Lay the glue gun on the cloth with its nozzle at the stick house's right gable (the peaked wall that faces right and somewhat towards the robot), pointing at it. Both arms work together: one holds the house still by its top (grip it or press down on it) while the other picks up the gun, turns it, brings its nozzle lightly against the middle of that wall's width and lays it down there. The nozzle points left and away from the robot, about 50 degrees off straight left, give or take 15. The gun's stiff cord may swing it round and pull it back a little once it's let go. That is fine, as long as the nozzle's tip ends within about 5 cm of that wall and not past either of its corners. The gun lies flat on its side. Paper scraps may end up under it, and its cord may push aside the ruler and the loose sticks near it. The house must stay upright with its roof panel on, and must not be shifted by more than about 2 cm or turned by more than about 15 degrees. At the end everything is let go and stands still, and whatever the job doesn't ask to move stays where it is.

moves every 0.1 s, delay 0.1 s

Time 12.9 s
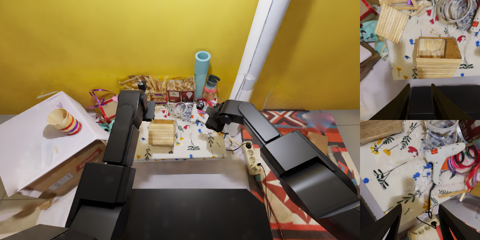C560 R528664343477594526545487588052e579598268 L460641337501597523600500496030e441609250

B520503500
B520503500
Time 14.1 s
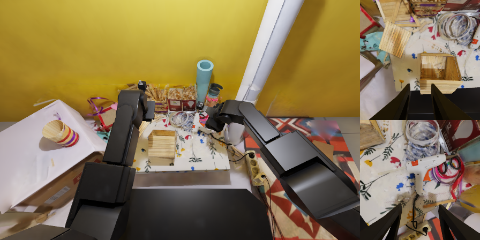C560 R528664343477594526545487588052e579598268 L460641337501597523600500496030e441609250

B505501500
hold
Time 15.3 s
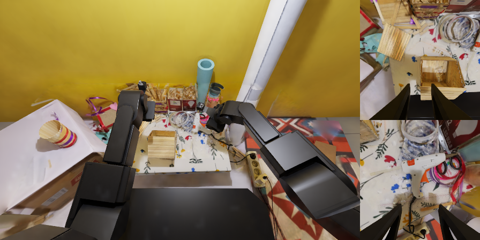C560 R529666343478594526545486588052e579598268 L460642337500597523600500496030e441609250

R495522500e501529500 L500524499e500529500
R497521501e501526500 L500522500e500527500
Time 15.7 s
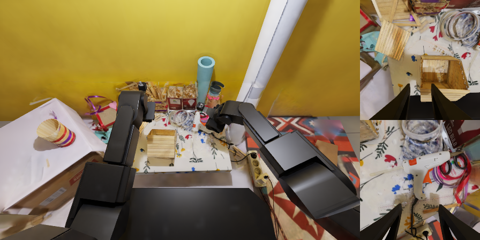C560 R529665343477594525545487588052e579599268 L460642336500598521600500496030e441609250

R500518501e501521500 L500517501e500521500
R500516502e501518500 L500515501e500519500
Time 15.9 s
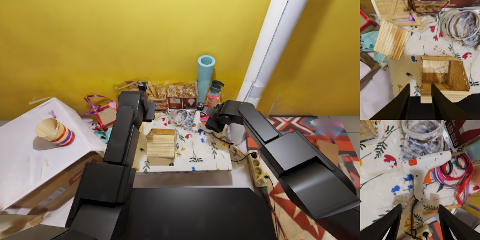C560 R529665343477594525545487588052e579599268 L460642336500598521600500496030e441609250

R500514501e501516500 L500513501e500517500
R500513501e501515499 L500511501e500515500
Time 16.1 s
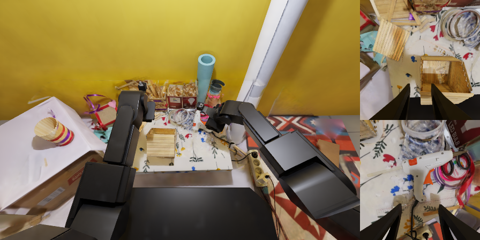C560 R529665343477594525545487588052e579599268 L460642336500598522600500496030e441609250

R500511501e501513500 L500510501e500513500
R500509501e501510500 L500509501e500511500
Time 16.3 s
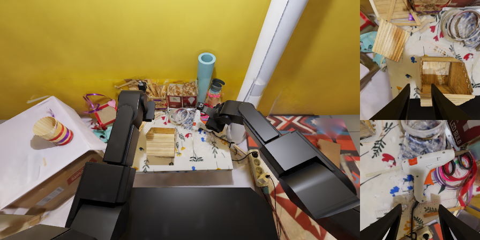C560 R529665343477594525545487588052e579598268 L460641336500598522600500496030e441609250

R500507501e501509500 L500508500e500509500
R500505501e501507500 L500506499e500507500
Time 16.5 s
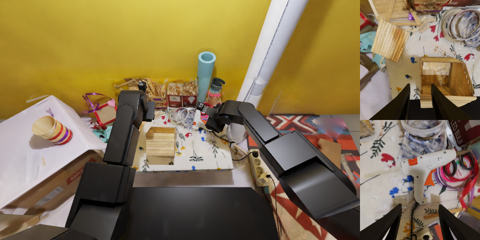C560 R529665343477594526545486588052e579598268 L460641337500597522600500496030e441609250

R498503501e501507500 L500505499e500507500
R498504500e501508499 L500506500e500508500
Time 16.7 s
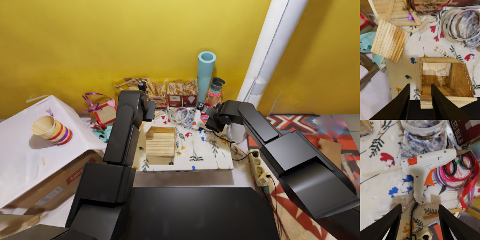C560 R528665343477594526545487588052e579599268 L460641337500598522600500496030e441609250

R499504500e501507499 L500506499e500508500
R499504501e501507500 L500506500e500507500
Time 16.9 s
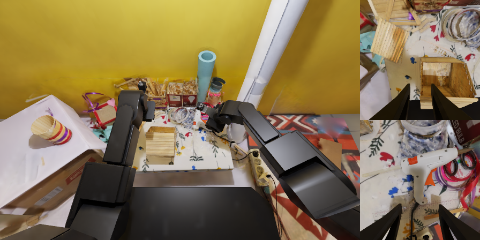C560 R529665343478594525545487588052e579598268 L460641336500598522600500496030e441609250

R500503501e501505500 L500504500e500506500
Re501504500 L500503499e500505500
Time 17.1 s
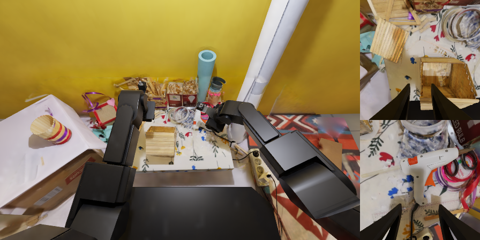C560 R529665343477594526545487588052e579599268 L460641337500598522600500496030e441609250

R498500501e501504500 L500503499e500504500
R498500501e501504500 L500503499e500504500
Re501504500 L500503499e500504500
L500503499
L500503500
L500502500
L500502499
L500502499
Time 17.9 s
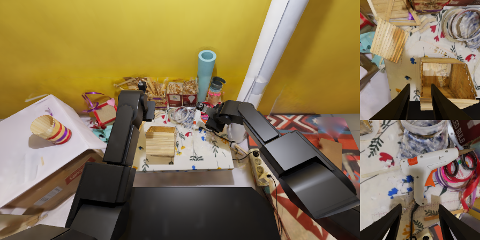C560 R528665343477594526545487588052e579599268 L460641337500597522600500496030e441609250

hold
hold
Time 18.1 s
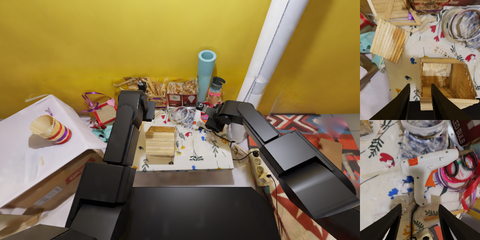C560 R528665343477594526545487588052e579599268 L460641337500597522600500496030e441609250

hold
R500503501 L500504499497500500500
R499504502501499500500 L501506498494501501500
R499508502501498499500 L501510499491501501500
